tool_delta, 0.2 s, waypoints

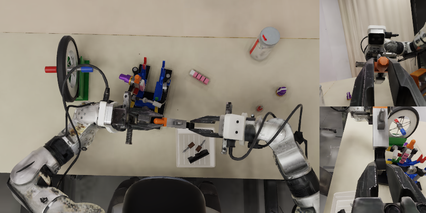R 77 757 149, -94 32 14, 10 -17 98, 12. L -4 710 149, 91 -38 -14, -9 15 -98, 12. Camera 938, 0 97 25, 100 0 0

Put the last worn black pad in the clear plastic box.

R467502471501499500488 L501499500500501499488
